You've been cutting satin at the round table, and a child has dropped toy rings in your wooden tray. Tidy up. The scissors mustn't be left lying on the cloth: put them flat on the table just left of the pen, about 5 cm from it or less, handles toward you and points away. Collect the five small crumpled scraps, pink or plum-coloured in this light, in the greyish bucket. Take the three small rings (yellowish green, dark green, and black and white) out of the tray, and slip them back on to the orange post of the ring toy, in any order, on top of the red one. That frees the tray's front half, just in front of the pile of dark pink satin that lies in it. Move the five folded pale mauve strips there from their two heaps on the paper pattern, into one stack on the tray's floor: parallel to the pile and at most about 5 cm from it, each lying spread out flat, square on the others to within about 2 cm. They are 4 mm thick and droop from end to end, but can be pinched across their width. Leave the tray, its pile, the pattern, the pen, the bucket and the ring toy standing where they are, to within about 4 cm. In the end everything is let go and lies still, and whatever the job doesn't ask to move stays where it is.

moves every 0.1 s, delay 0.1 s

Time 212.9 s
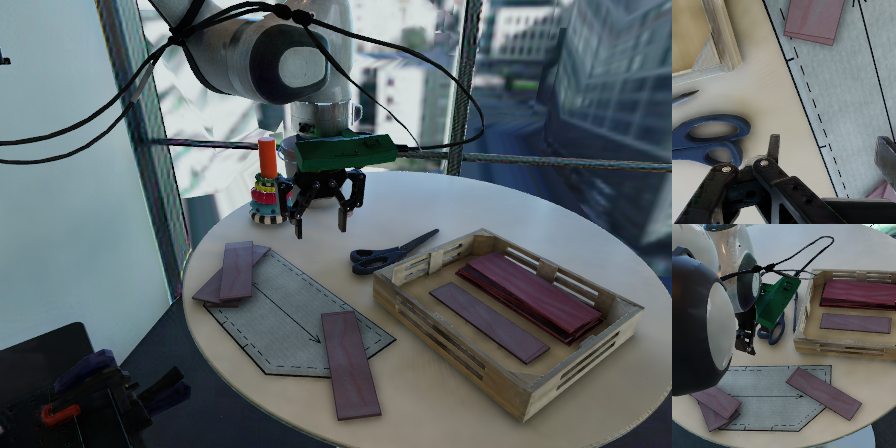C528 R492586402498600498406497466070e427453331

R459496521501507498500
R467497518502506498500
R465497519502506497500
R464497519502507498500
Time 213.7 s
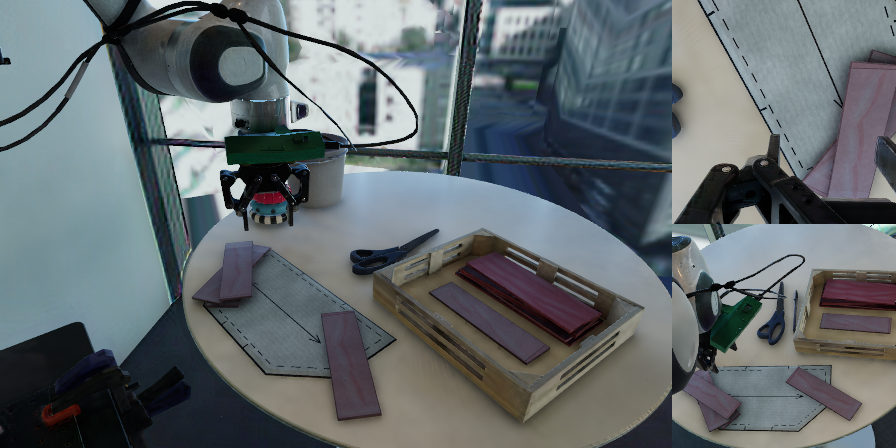C528 R468587409498600498403497474070e419450330

R471497518502505498500
R477497516502505498500
R480497515501504498500
R485497514501504498500
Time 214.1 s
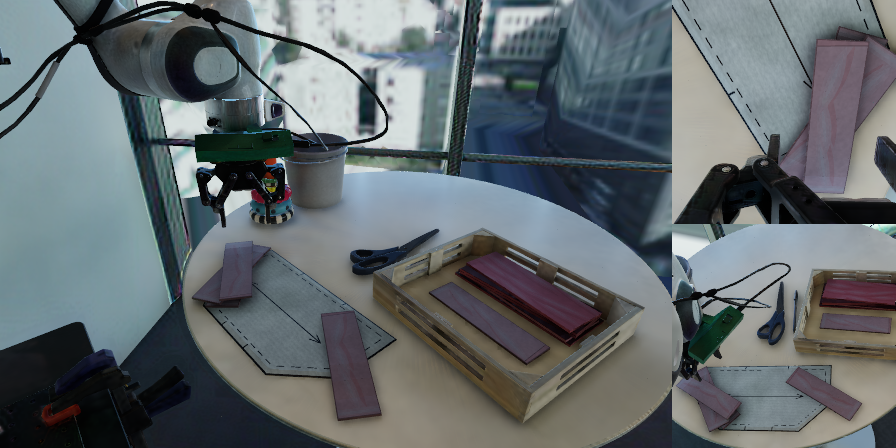C528 R460587411498600498403497477070e416449330

R487497514502503498500
R489497513502503498500
R490497513502503498500
R490497513501503498500
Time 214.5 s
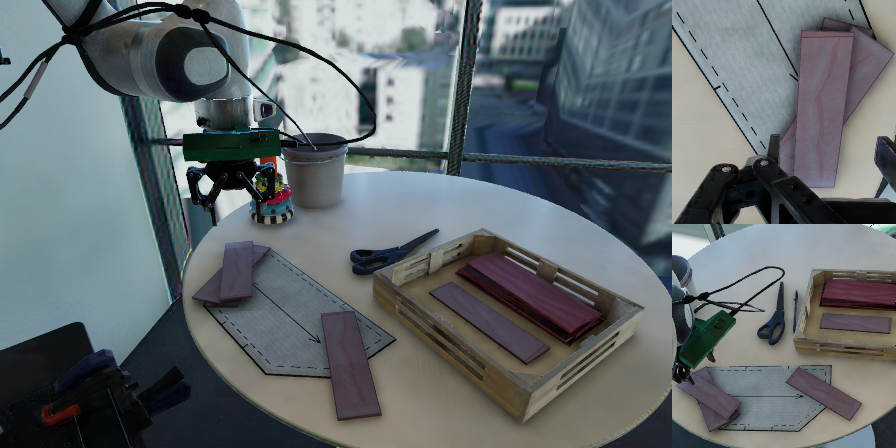C528 R456587412498600499402497478070e415449330

R490497513501502498500
R489497514501502498500
R491497513501502498500
R494497512502502498500
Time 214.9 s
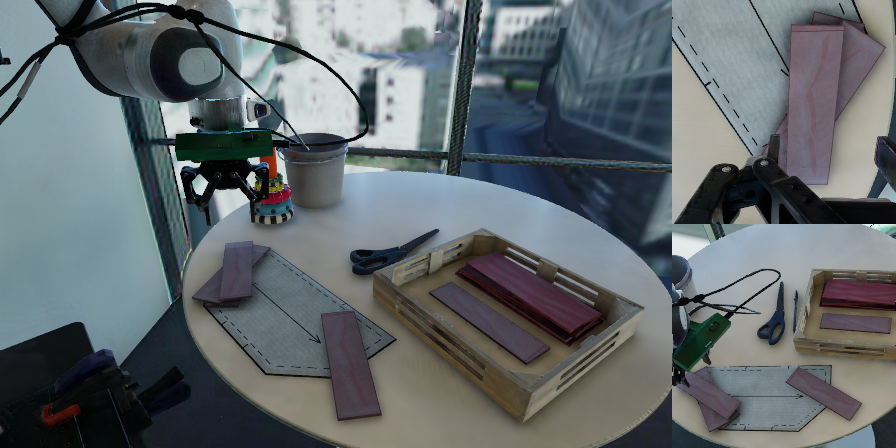C528 R453587413498600498402497479070e414449330

R497497510502502498500
R499496510502502498500
R499496510501502498500
R499496510501502498500
